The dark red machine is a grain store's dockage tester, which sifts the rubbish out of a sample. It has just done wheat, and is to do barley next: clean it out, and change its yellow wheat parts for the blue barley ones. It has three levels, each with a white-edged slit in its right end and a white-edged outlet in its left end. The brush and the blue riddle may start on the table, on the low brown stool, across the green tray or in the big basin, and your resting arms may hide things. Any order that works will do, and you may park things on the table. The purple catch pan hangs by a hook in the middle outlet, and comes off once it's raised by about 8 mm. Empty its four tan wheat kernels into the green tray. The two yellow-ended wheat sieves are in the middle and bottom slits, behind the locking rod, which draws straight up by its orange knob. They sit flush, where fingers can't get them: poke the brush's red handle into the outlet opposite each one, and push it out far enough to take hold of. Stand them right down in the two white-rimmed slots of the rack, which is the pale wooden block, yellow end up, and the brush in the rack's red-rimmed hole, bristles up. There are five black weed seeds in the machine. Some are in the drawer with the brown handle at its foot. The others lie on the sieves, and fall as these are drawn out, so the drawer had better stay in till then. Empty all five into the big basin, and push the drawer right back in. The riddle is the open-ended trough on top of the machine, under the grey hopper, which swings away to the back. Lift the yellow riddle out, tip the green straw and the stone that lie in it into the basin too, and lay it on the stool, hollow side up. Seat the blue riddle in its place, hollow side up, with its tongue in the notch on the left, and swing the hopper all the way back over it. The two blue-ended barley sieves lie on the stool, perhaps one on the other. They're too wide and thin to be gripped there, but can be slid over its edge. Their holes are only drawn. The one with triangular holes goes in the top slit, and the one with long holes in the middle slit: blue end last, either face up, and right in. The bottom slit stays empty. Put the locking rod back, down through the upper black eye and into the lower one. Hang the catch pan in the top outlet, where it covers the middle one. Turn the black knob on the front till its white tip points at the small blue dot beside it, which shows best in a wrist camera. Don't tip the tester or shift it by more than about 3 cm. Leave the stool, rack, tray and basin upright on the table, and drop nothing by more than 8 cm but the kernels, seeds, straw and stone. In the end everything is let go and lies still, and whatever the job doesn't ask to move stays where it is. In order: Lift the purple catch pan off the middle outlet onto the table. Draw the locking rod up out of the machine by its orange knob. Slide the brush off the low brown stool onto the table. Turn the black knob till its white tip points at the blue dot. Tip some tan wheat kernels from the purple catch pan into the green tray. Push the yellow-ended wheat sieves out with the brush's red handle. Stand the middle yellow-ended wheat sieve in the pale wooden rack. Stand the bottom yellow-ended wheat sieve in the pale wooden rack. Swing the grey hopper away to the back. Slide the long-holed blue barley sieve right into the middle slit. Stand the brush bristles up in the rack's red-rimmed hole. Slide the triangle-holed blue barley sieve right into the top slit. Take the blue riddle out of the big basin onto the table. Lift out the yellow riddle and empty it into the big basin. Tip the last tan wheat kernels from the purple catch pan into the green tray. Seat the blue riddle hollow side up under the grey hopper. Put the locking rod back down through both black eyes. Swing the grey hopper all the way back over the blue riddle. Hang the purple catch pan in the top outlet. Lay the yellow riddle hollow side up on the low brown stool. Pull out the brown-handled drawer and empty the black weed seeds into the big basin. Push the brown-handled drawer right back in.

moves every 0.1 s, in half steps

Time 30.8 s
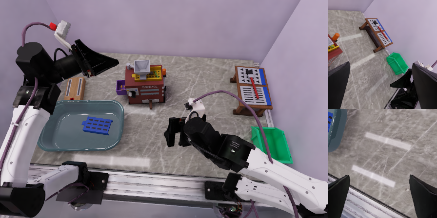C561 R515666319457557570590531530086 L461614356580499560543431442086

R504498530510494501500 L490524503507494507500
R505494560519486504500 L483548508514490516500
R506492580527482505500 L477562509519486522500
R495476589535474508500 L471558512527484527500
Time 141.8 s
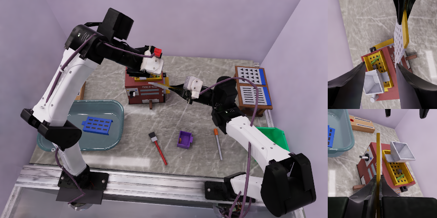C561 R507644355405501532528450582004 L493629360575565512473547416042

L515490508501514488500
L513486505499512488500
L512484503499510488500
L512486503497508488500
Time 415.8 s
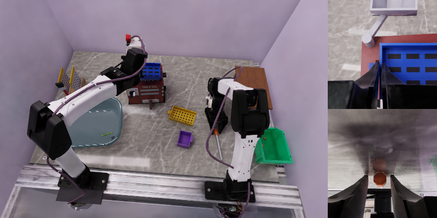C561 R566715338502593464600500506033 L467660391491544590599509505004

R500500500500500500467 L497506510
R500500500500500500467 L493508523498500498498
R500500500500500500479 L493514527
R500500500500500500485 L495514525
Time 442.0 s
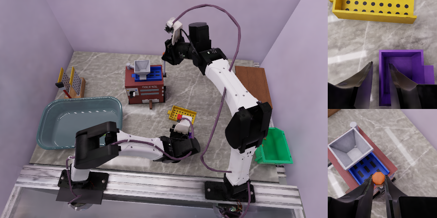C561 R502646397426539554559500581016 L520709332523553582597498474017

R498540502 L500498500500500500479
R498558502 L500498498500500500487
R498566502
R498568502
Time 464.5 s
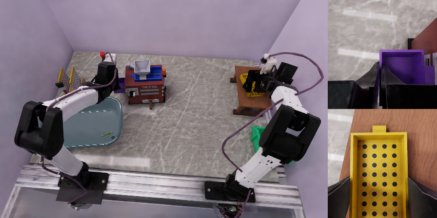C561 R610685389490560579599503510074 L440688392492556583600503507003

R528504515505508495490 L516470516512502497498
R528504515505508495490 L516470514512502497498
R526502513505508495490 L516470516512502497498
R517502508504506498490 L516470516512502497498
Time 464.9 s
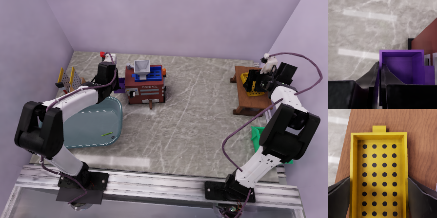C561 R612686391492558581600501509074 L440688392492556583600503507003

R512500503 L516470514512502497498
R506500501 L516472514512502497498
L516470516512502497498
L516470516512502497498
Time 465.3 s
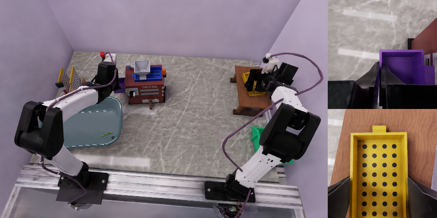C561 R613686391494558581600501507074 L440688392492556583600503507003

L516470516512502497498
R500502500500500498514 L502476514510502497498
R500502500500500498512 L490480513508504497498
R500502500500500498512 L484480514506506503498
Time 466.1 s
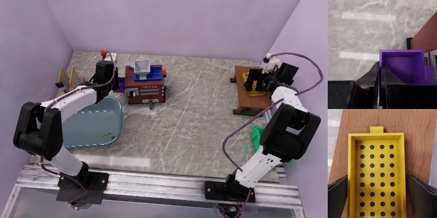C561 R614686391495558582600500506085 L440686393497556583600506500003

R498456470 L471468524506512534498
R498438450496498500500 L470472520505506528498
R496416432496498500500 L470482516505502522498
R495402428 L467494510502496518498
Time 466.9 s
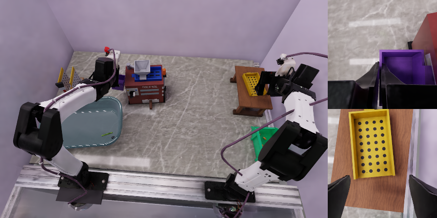C561 R618672374500560580600499501085 L440683395500553584599514492003

R483470393491498505500 L475498507501490510498
R481470395491498505500 L475500507501490510498
R479468396493498505500 L475500507501490510498
R477468396493498505500 L475500507501490510498
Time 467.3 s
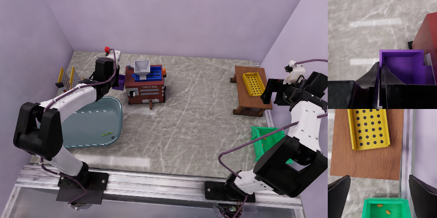C561 R619668359503563578600499497085 L440683395499553585599515492003

R475472396491496505500 L475500507501490510498
R475474396491496505500 L477500507501492508498
R473476396491496505500 L479500507501492506498
R471476397491496507500 L479502507500492504498
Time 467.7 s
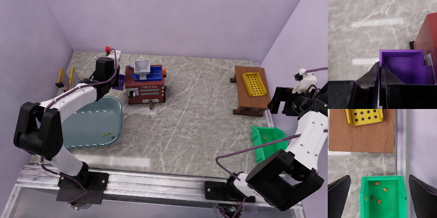C561 R621664345507566575600498493085 L440682395498553585598517492003

R469476397491496507500 L481502506500492504498
R470476399491494507500 L486504504
R468476405491494507500 L492506501
R468474431495492507500 L493516495
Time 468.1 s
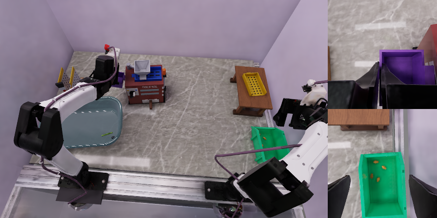C561 R622663330508570571599499490085 L439680397495551586598518495003

R467468446498490504500 L495522491494500501498
R466466456500490504500 L497520490494500501498
R471466457500492504500 L497520490494500501498
R471466461502492504500 L497520490494500501498
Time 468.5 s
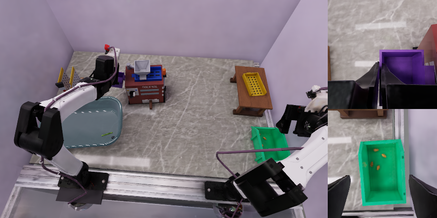C561 R622662323507572569599500490085 L439680397495551586598518495003

R472466469502492502500 L497518490494500501498
R469468476504492502500 L497518490
R469468480504492502500 L497516492
R472468481506494501500 L497512494
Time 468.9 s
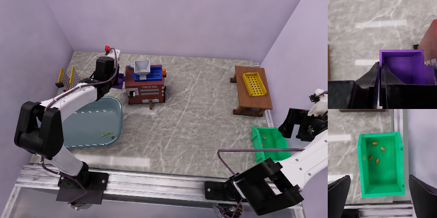C561 R621661319507573568599500490085 L439682396495552585598518495003

R474468481506494501500 L498506496
R472470483506494503500
R473470489506492503500
R471472497506492503500
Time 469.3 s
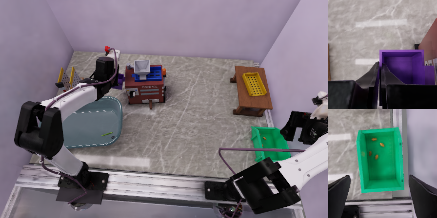C561 R622660316508573568599500489085 L438682396494552585598519495003

R472474501506492503500
R472476503506492503500
R472476503506494503500
R474476505506494503500
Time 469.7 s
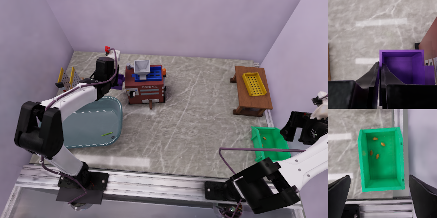C561 R621659316506573568600500490085 L438683396494553585598519495003

R476478505506494501500
R480484502504496502500
R486492502
R494498503
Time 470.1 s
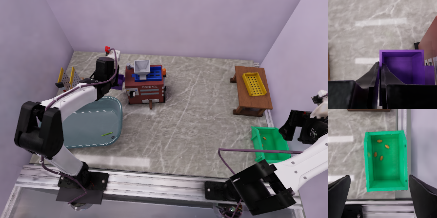C561 R618656316505571570600501492085 L438683396495553585598518495003

hold
R502504502
R504504502
R504504500
R504504500
R504504500
R504504500
R504504500
R504504500
R504502500 L504498502
R504502500 L506498501502500502498
R504502500 L508498503
R504502500 L512498503504500503498
R504502500 L511496507504498502498
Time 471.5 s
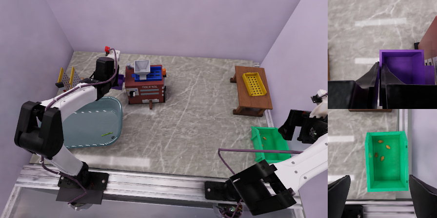C561 R618656316504571570600501493085 L438683396495553585598518495003

R504502500 L507494509
L503492510
L505494509
L507494509504496498498
L507496507505496493498
L509498507505494491498
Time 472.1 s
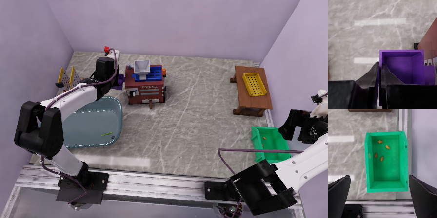C561 R618656316504571570600501493085 L438683396494553585599517496003

L509500507505494489498
L509502505503494490498
L509502505503492490498
L508504503503494490498
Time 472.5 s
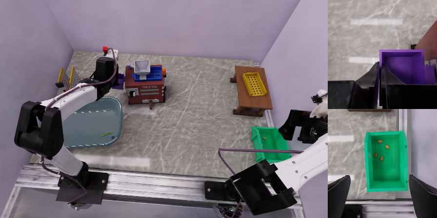C561 R618656316504572570600501493085 L439683396494553585599512499003

L510506503503494490498
L510506501503494490498
L514508498503494492498
L514508498503494492498
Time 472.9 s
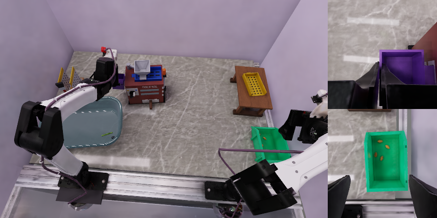C561 R618656316505572570600501493085 L439683395494553585600507502003

L510508499503494492498
L510506501503494492498
L512504499503494494498
L510504501503496496498
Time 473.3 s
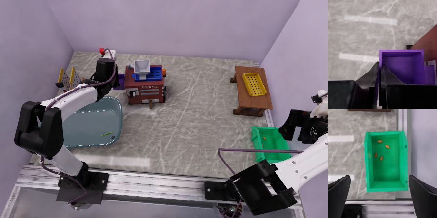C561 R618656316505572570600501493085 L439684395493553584600503506003

L510502501
L510502501
L510500501
L510500503
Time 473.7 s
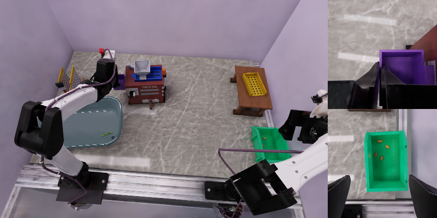C561 R618656316505572570600501493085 L440684395493553584600502506003

L510500503
L504500503
hold
hold
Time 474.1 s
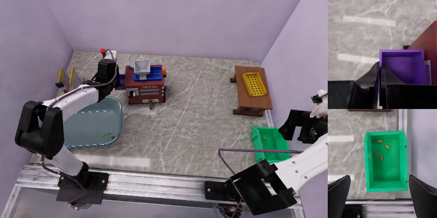C561 R618656316505572570600501493085 L441684395493552585600502506003

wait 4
L500500500
L502502498498500498498
L504502498
L506504497
L506506497
L506508497498500496498
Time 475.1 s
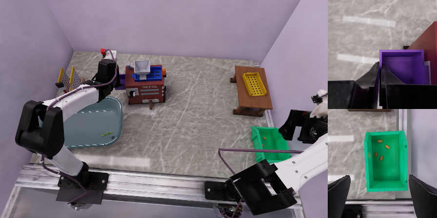C561 R618656316505572570600501492085 L441685395493552585600502506003

L504508498
L502508498
L500512498
L500516498498500496498
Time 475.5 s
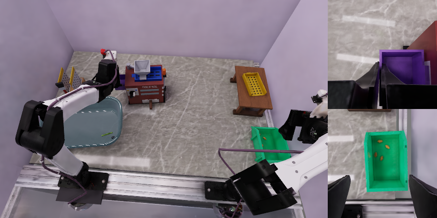C561 R618656316505572570600501492085 L441685395493552585600502507003

L500518496
L500518496
L500518496
L498518496
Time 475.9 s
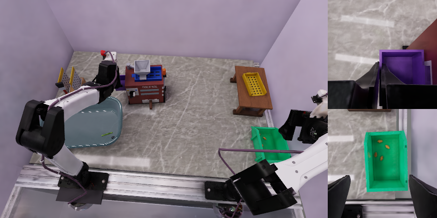C561 R618656316505572570600501492085 L441686395494552585600500507003

L498516496
L499514494
L500510496
L500508496
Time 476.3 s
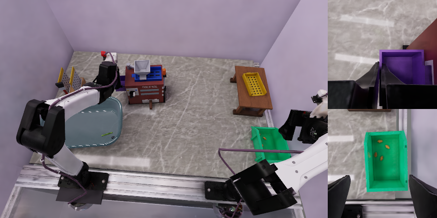C561 R618656316505572570600501492085 L441687395494552585600500507003

L500508496
L500508496
L500508496
L500508496
L500508496
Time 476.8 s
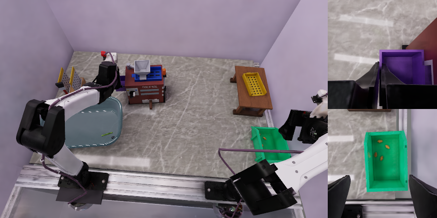C561 R618656316505572570600501492085 L442688395495552585600500506003

L498506496
L497506494
L500506496
L497506494
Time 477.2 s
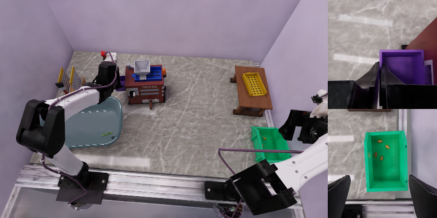C561 R618656316505572570600501492085 L442688395495552585600499506003

L498506496
L500506496498500500520
L498506496498500500520
L498504496498500500518
hold
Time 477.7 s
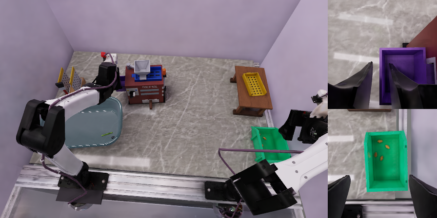C561 R618656316505572570600501492085 L441689394495553585600500506022

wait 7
L500494502
L500494504504500500500
L503464496
L506438485
L509406455
L514374430508500499500
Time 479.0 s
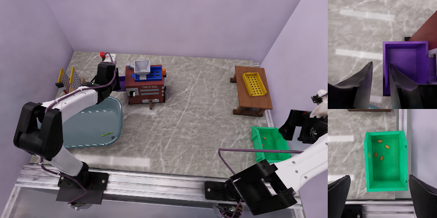C561 R618656316505572570600501492085 L440686390495557582600501506022

L517360409514500496500
L526362396518498496500
L532402399518496498500
L533444405514494500500
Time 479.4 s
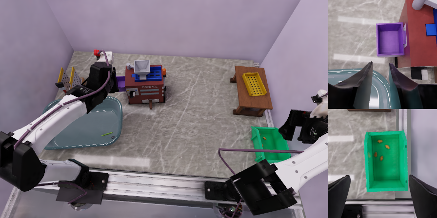C561 R618656316505572570600501492085 L446667375499550587600498502022

L532480414512492501500
L535514425510490503500
L543524436514488500500
L550524448518488498500
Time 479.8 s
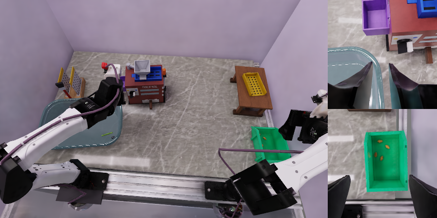C561 R618656316505572570600501492085 L454671362499550587600501500022

L533508470520486496500
L534506484523486493500
L541512493527486491500
L555528489527488491500
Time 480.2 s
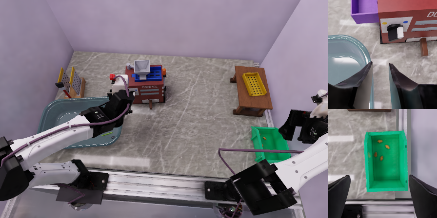C561 R618656316505572570600501492085 L460676357498546589600503501022

L549522492521490491500
L547524502521488491500
L548522514523488487500
L558538513523488489500
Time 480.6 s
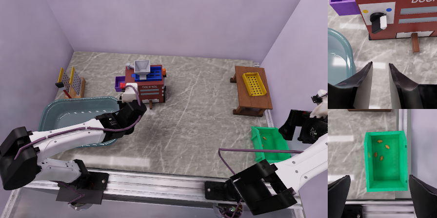C561 R618656316505572570600501492085 L467684356497543590600503502022

L547530508519492492500
L548528516519492490500
L547526525521490487500
L554534530521492487500
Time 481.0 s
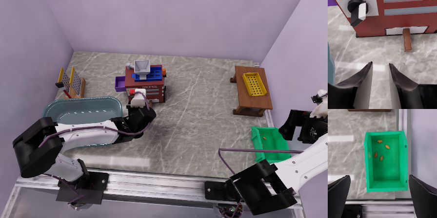C561 R618656316505572570600501492085 L474693357496541591600504503022

L547528523517494490500
L545514521518494486500
L541498523520494483500
L541498523518494486500
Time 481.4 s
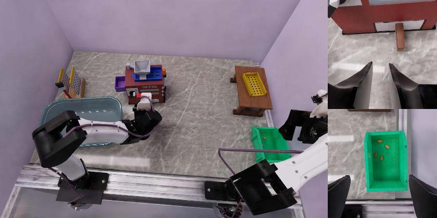C561 R618656316505572570600501492085 L478701359496540592600504503022

L541500519517494488500
L538492518517494488500
L539480520516494486500
L537476520516494486500
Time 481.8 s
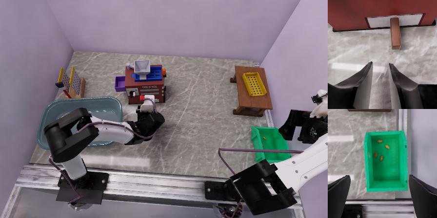C561 R618656316505572570600501492085 L480705360496539592600505503022

L534476518516494486500
L534480516517494488500
L532484516515496488500
L530480515515496488500
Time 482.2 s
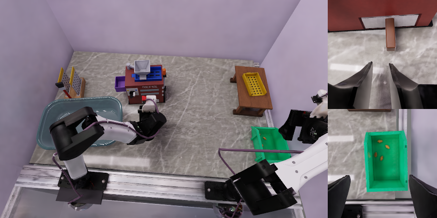C561 R618656316505572570600501492085 L482707361496538592600504503022

L526472513515496488500
L524468511515496488500
L524468511515496488500
L521470510513496490500
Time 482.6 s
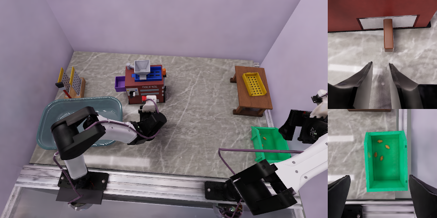C561 R618656316505572570600501492085 L483707361496538593600503503022

L521470510513496490500
L519474508511496493500
L511482507509496495500
L502492504504496498500
